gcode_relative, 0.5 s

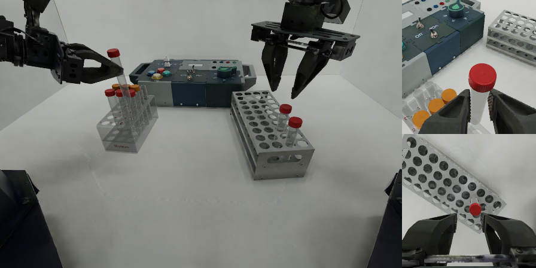R 226 -135 157, 1 1 -100, -76 -64 -2, 33. L 269 179 182, 56 -73 -40, -80 -60 -1, 15. Camera -117 8 313, 80 2 -60, 1 -100 -2

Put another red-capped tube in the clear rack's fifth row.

T1 G91 G1 X0.2 Y-0.5 Z-0.3 A-0.1 B0.3 C0.1 S33.2
T2 G91 G1 X0.4 Y-0.1 Z0.5 A0.0 B0.0 C0.0 S0.0
